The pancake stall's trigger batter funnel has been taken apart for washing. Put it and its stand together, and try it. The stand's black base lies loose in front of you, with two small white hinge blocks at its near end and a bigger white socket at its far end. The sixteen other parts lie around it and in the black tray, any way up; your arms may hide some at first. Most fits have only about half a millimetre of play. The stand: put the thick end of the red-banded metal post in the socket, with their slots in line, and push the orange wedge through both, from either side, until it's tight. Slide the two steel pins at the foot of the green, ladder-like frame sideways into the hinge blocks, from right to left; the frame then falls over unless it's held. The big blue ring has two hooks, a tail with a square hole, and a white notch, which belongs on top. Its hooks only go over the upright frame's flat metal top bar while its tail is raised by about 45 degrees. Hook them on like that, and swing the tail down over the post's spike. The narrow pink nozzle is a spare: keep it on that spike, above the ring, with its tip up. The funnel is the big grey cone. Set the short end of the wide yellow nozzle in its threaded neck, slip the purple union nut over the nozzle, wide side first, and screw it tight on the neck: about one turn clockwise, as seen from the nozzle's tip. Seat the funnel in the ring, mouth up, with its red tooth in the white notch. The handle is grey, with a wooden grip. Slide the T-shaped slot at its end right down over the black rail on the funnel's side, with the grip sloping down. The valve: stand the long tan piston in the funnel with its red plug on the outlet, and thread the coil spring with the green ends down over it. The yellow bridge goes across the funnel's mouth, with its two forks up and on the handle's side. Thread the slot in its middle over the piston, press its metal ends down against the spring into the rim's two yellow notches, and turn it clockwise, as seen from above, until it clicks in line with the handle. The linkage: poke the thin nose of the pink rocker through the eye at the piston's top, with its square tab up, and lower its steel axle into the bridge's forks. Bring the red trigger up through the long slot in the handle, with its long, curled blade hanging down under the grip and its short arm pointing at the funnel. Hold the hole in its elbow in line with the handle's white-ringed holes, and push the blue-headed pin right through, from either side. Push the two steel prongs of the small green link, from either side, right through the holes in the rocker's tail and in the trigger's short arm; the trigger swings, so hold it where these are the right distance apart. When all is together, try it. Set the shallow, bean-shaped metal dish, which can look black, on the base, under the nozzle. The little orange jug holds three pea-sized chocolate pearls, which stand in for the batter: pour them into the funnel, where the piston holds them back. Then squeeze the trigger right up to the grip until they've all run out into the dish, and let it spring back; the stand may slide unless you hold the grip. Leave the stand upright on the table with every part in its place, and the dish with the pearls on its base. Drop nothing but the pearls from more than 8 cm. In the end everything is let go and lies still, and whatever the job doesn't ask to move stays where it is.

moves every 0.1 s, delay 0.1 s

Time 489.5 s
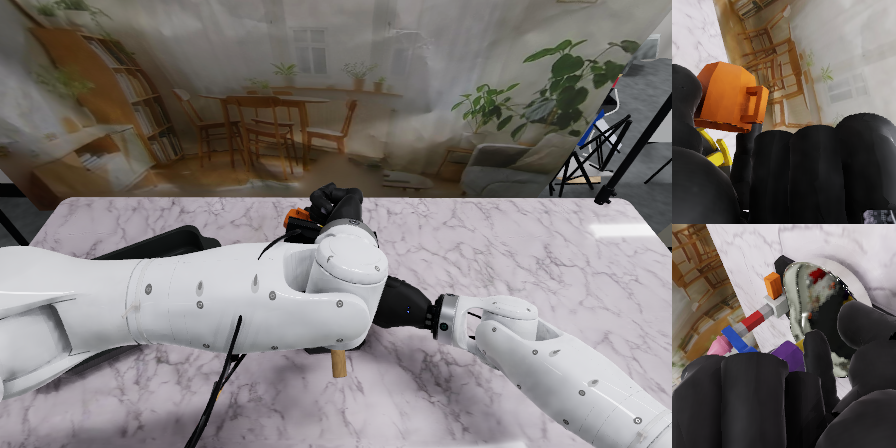C548 R522661339480592533586533460019e598603245 L487610350423552537543499590038e426578289

L502500500503500506490
hold
hold
hold
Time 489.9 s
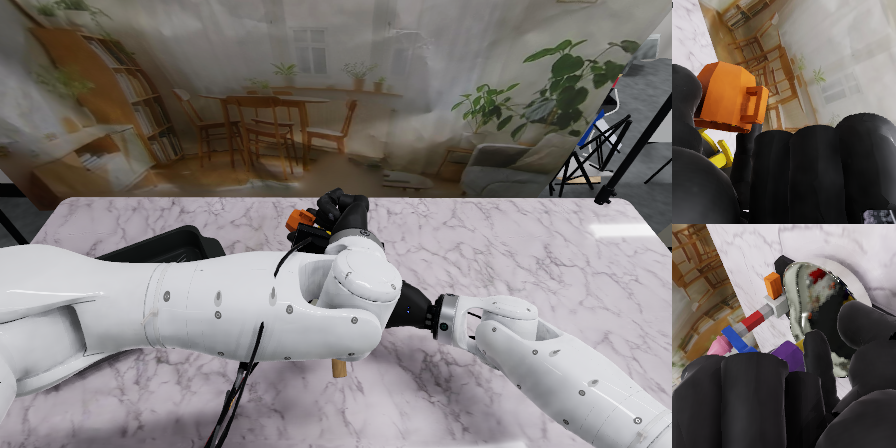C548 R522661339480592533586533460019e598603245 L487610350420547538543499590038e428578289

hold
hold
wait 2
R505498497494504504540 L498497501496500493490
R510495493488507508540 L495494502493500485490
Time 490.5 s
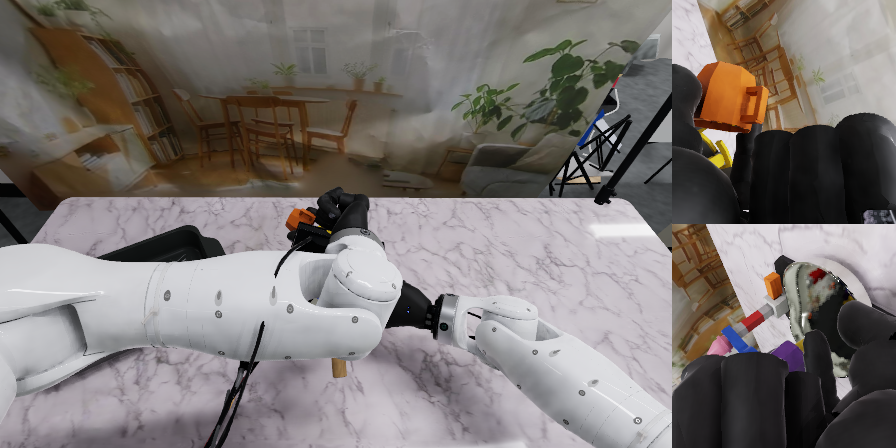C548 R522661338478593530584533457039e598603244 L487610350422550537543500590038e427578289

R514494492486508508540 L493490504492500482490
R513494493486508508529 L494490503492500482490
R512494492486509509516 L495492503492500481490
R513494492486509509505 L495495503492500481490
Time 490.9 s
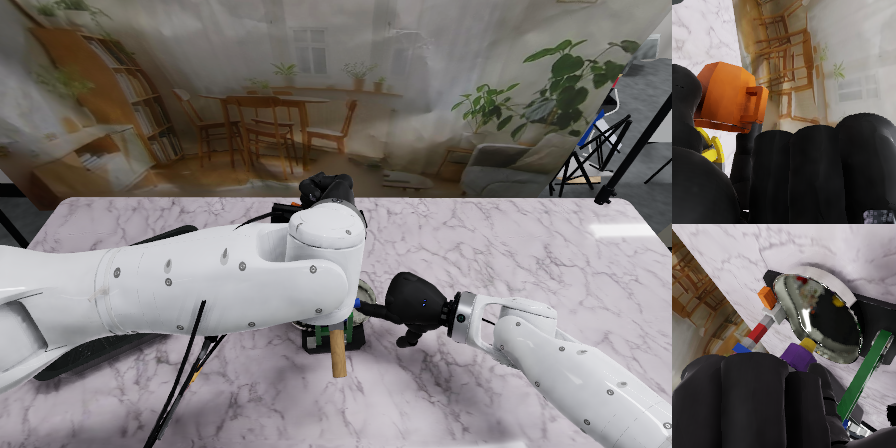C548 R527658335469594513573533440084e600602240 L485607351438572530543500590038e418577287

R512495491487508508500 L494497502492500482490
R510494492487508508500 L494498502492500482490
R508494491486508509500 L493500502493499482490
R508494492486508509500 L491503501493499482490
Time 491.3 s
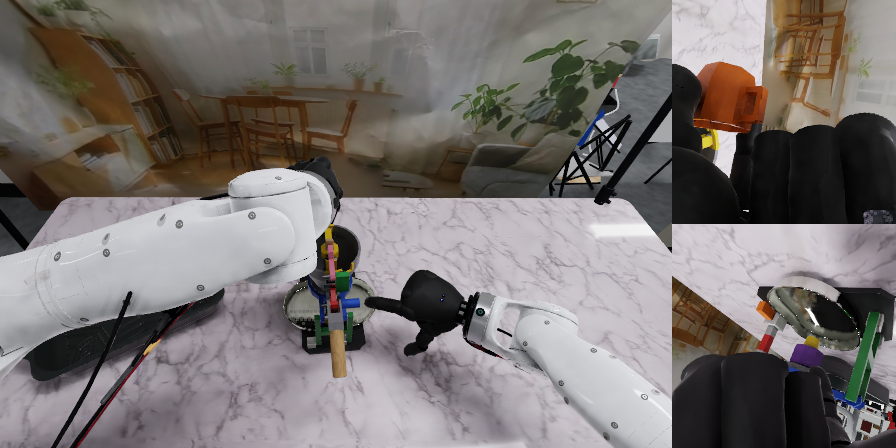C548 R531656331457590499561528426084e602602236 L482607352458588520542499591038e409577282

R506495492486509508500 L483511496493498482490
R505494492486509508500 L476517493494497482490
R503494492488507508500 L473522490495497484490
R503496494490506507500e498503490 L473523489496497486490
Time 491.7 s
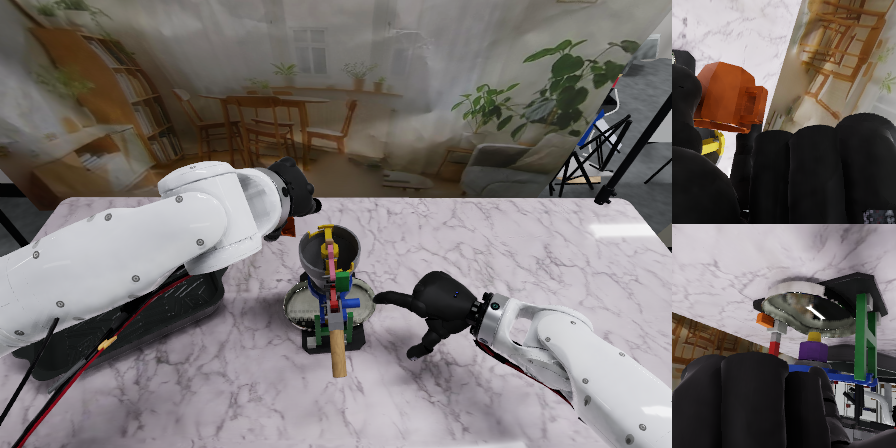C548 R533654328446583487548518414084e603602232 L474613350481597512539497592038e398580272

R501497494491505506500e497504491 L476522489496497488490
R499495494491506506500 L478524489496496488490
R499494494490506507500 L478526488496496487490
R499496495492505506500 L481523489496497489490
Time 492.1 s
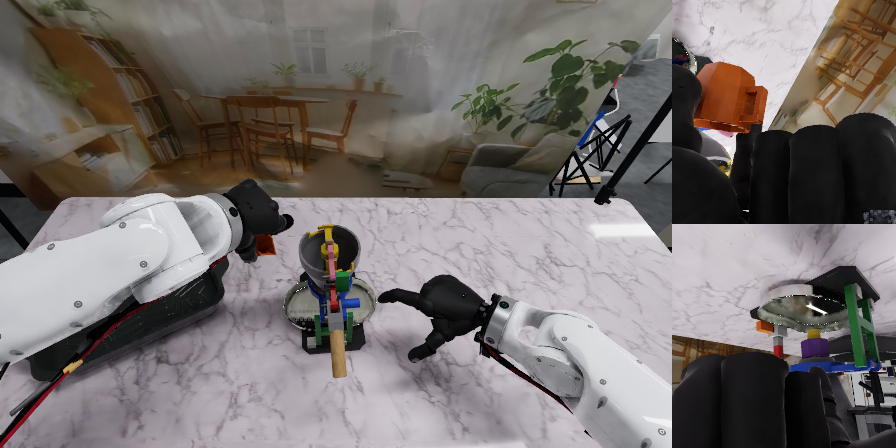C548 R533652325437575480540509409084e603602229 L465623346499600506534495594038e388581260

R500497495491506505500 L483524489496496488490e486504473
R498495493489507507500 L485526488496495485490e487504471
R498496495492505505500 L485524489496496489490
R498497495491505505500 L488525489496496489490
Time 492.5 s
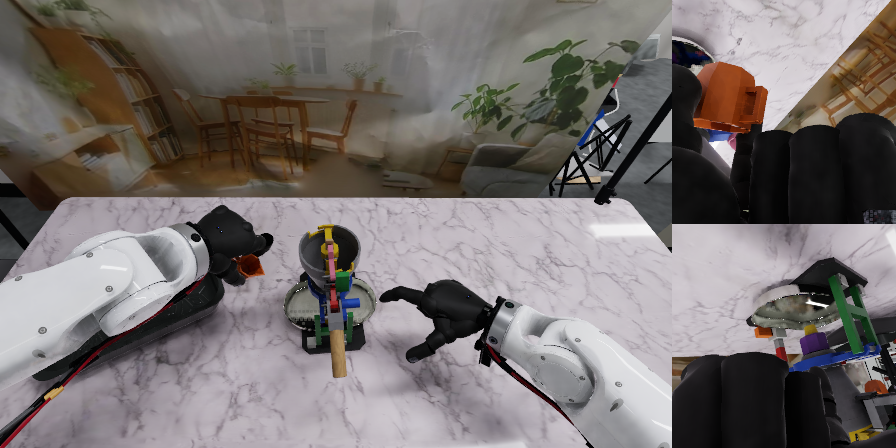C548 R533651323429567476532500405084e603602226 L459632341516599501529495596038e383582250

R496495494488507508500 L491528488496496485490
R497496495492505505500 L491524490496496490490
R495496494492505505500 L494524490496496490490
R493495493488507508500 L500527488496496484490
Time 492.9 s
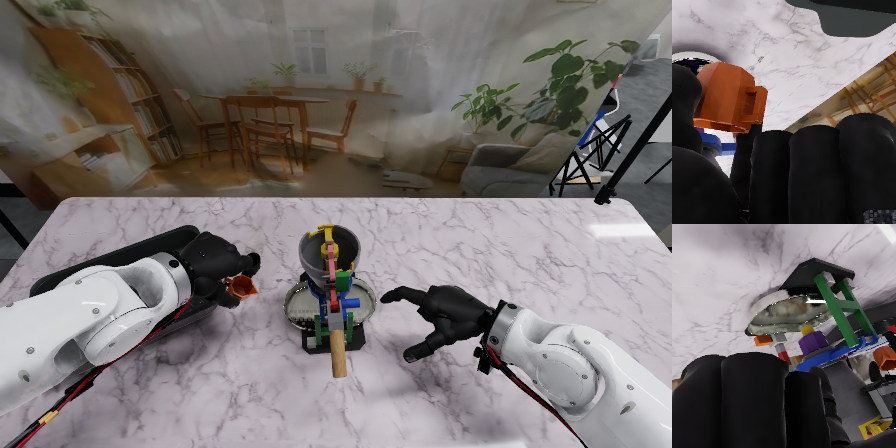C548 R531649321422556474524489404084e603603224 L458641337534594498523494597038e381583244

R495497495492505505500 L497524490496496490490
R494496495493505505500 L500524490496496491490
R491494494489507508500 L508526488497496485490
R493496494491504506500 L504524488496497489490
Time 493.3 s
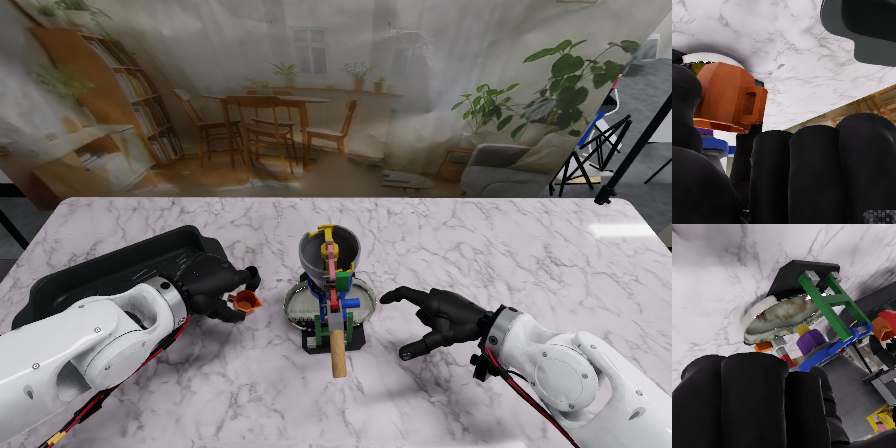C548 R529648319414544474517476404084e602603222 L459651333551586496517495598038e382586241

R493496495492504505500 L507524489496497491490
R491495495490507506500 L514525490496496487490
R490496494492505506500 L512524488496496489490
R489496494491505507500 L509525489496496490490
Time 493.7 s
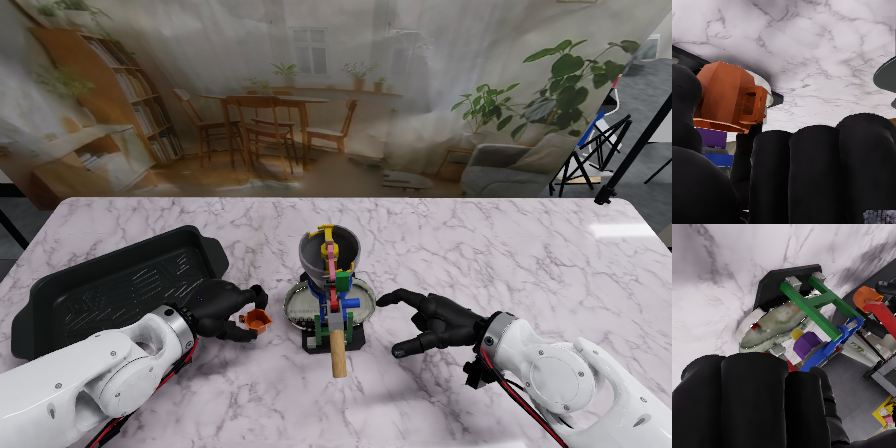C548 R526646316410535475513466407084e601604219 L463660329563577494512498599038e385592239

R487495494488508508500 L511526490497497489490
R490496495492505505500e491507492 L507520492497498494490
R488495494492504506500 L502516496
R485494494488508508500 L500514500
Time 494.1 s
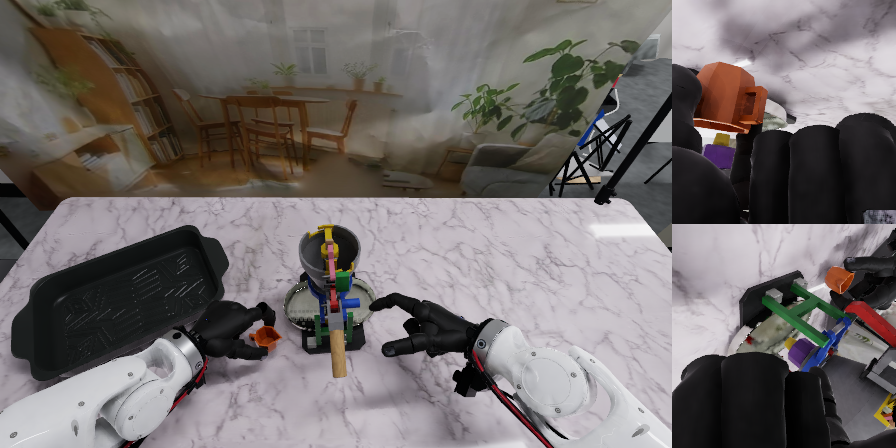C548 R522645315405523479508453412084e598606216 L466668326571571494509500600038e389597238

R482494492487508509500 L500510500e506508497
R485494493489506507500 L499504500e503505496
R489495495492505506500
R493496497496503504500
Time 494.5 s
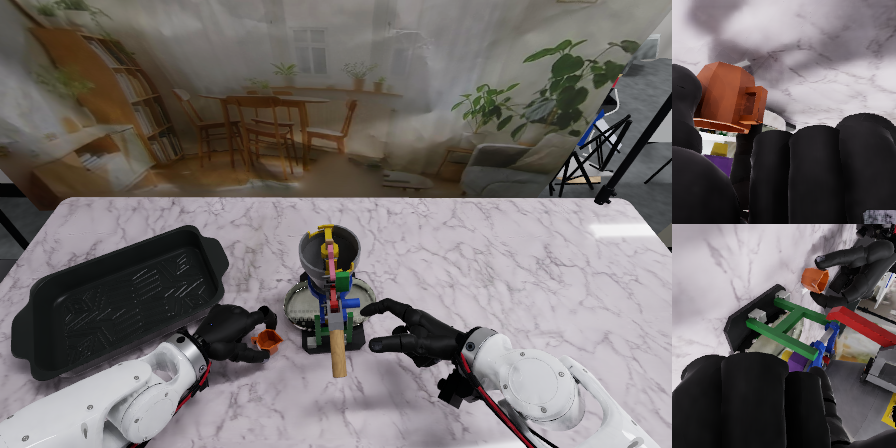C548 R516643312402510486506440420084e594609214 L467670326571571493509500600038e390599237

R494498497496502503500
R494497498495503503500
R493497497495503504500
R492497497495503504500
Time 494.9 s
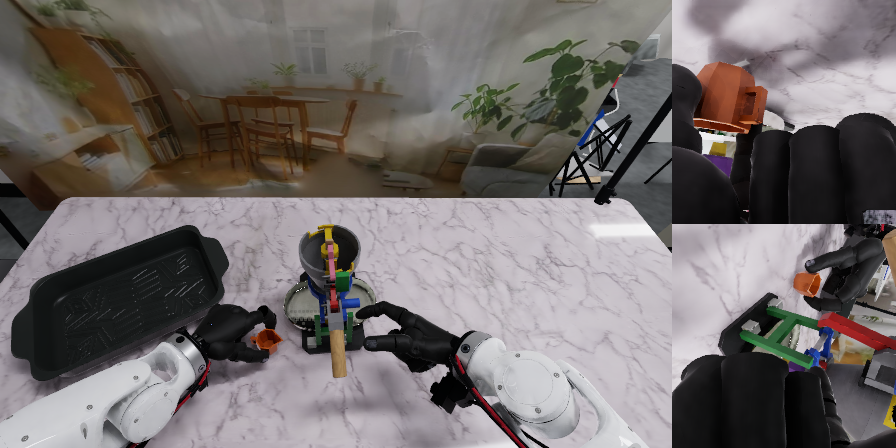C548 R513642311401505489505435424084e592610212 L467670326571570494509500600038e390599237

R493497498495503503500
R494497498496503503500
R497498499
hold
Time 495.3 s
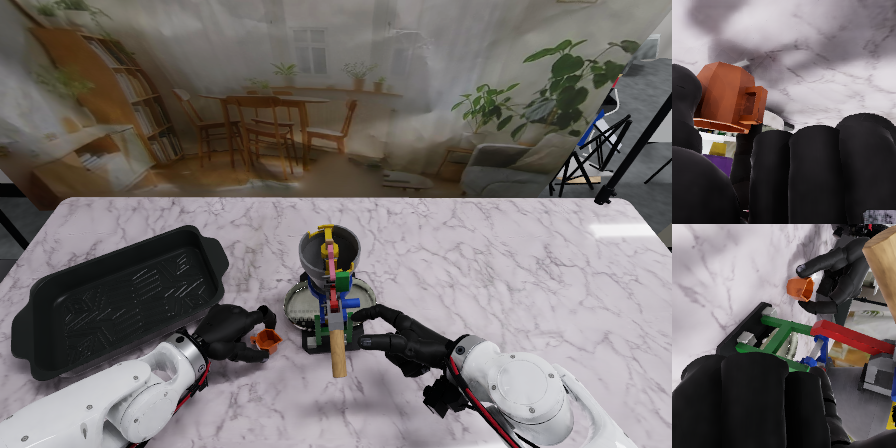C548 R511642310400501492505431427084e591611211 L466670326571570494509500600038e390599237

hold
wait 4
L500502500500500499490
L500504500
L499505500
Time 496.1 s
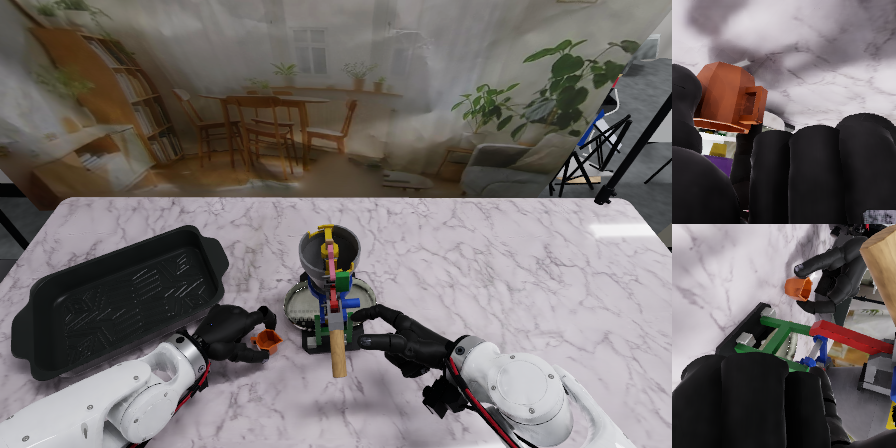C548 R511641310400501492505431427085e590611211 L466671326571570493509500600038e390599237

L500505500501500499490
L500504500
L500502499
hold
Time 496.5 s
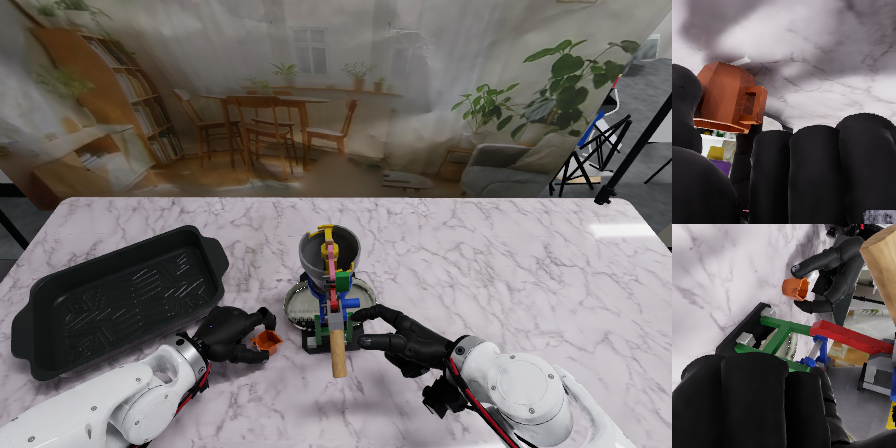C548 R511641310400501492505431427085e590611211 L466672327572570494509499600038e391600237

hold
hold
L501500499500500500514
L500500499500500500510
hold
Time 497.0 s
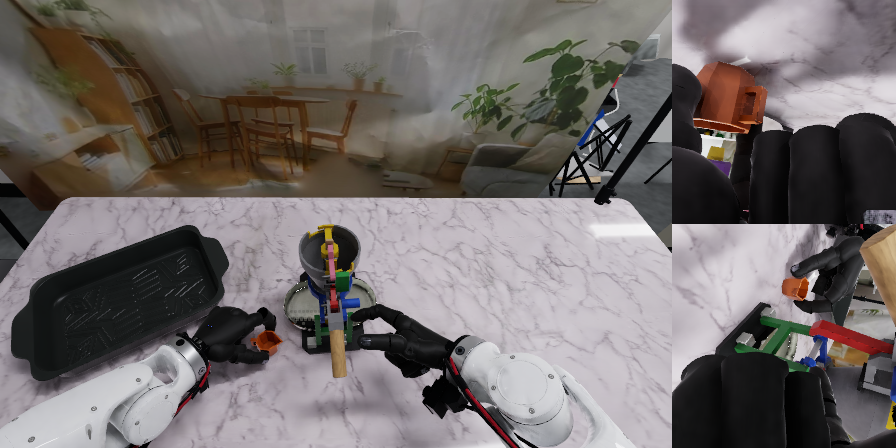C548 R511641310400501492505431427085e590611211 L466672326572569494509499600041e391600237

hold
hold
hold
L499501500500500500512
L498503500500500500512
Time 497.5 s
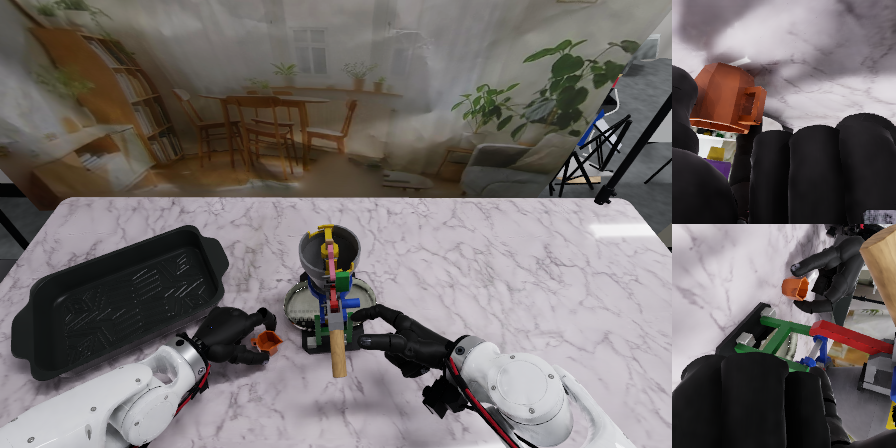C548 R511641310400501492505431427085e590611211 L466672326572569494509499600046e391600237

L496505500500500500506
L495506501
L492493501
L487480501
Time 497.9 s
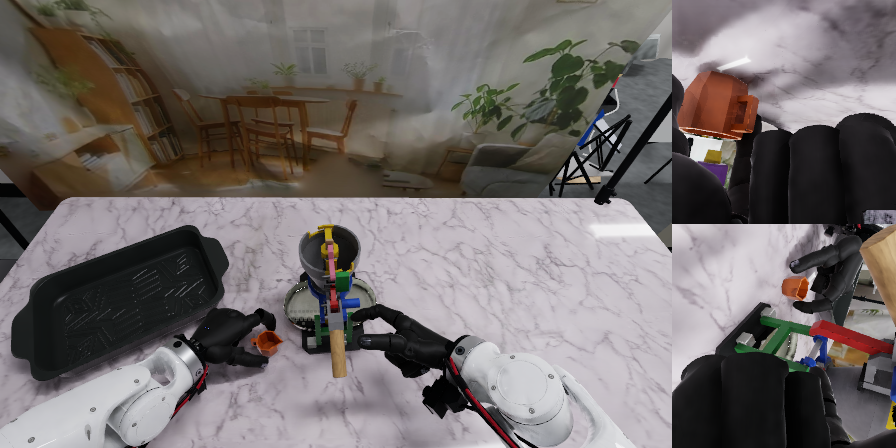C548 R511641310400501492505431427085e590611211 L464673326572569494509499600050e390598237

L485473503
L485472503
L492483501
L498494501
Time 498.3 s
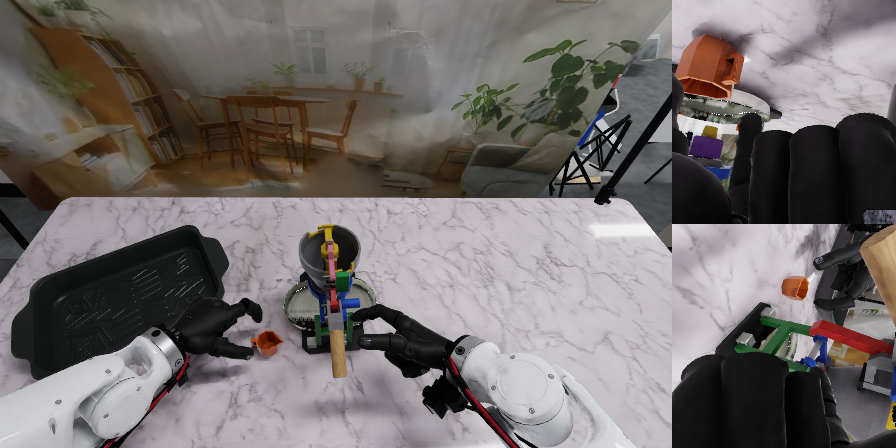C548 R511641310400501492505431427085e590611211 L458663327572570495509499600050e385593235

hold
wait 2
R495501498 L507495503494495498500
R490502497 L513490506488489497500
R487503496 L518485508488488496500
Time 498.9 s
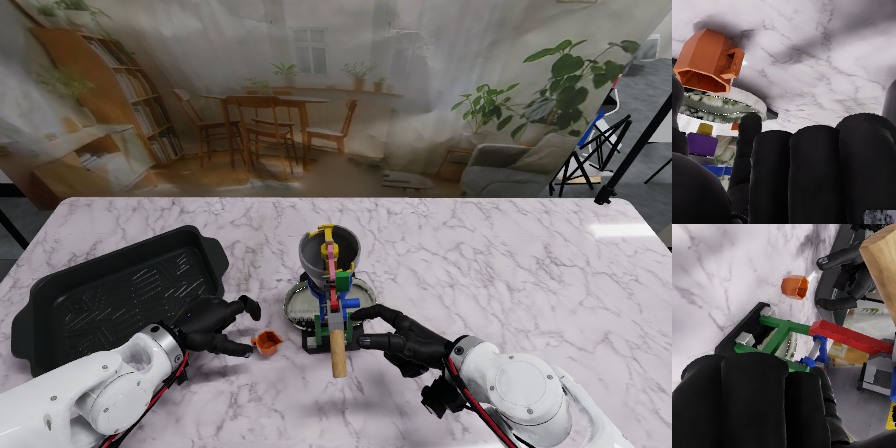C548 R510642310400501493505432427085e590611211 L461663328573568494501509600050e386594236

R488503496501499499500 L518484509488488496500
R488503496 L517485509488488496500
R487503496 L518485509488489496500
R487503496 L518485509488489496500
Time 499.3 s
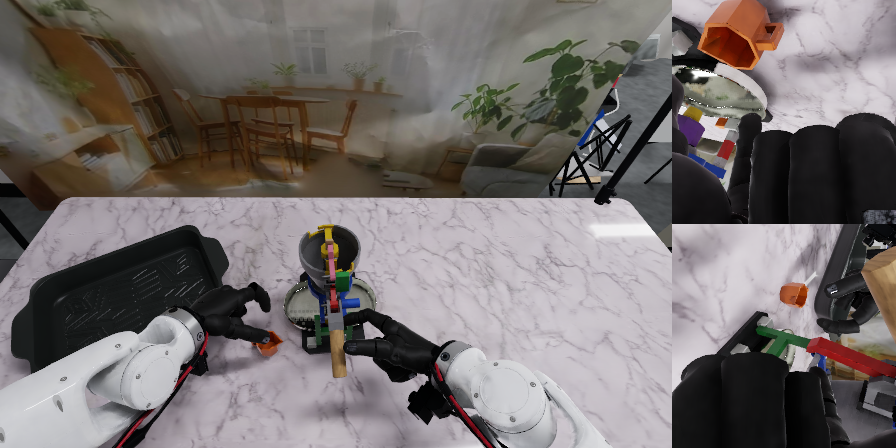C548 R505643308400502492504432427085e588612211 L467658330578563494484528595050e389597238

R488503497 L517484510488488496500
R488503497 L517484510488488496500
R488503496 L517485510488488496500
R492503497 L511489507494493497500
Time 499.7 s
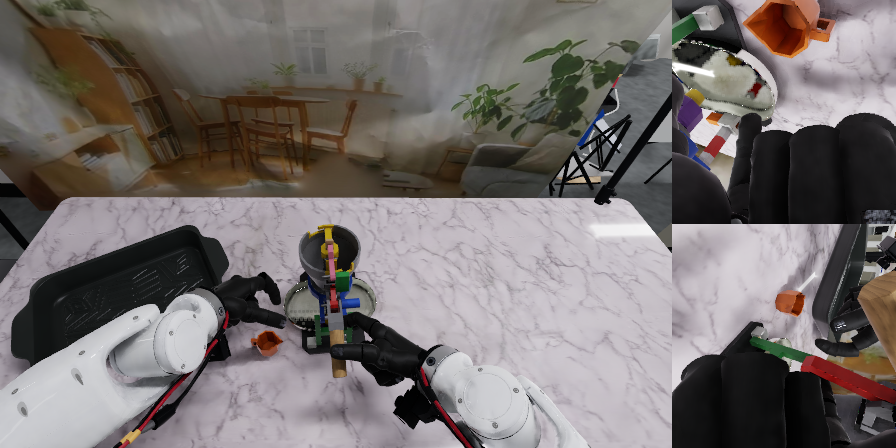C548 R501644307400502492505432427085e586614211 L474654333582558497470547583050e394600243

R497502499 L509490507495494498500
L509492506492492498500
L511490507493493497500
L505494505496496498500
